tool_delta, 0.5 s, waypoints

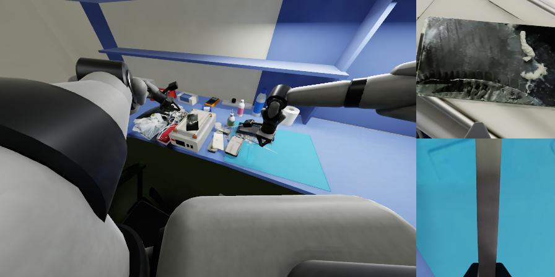R 263 428 384, 4 100 -3, 62 -1 78, 8. L -168 345 574, 69 71 12, 17 0 -98, 0. Base. Camera 537, 0 71 70, 100 1 0

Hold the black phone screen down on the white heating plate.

R452517532506500511495 L501500500500500500500 B500500500
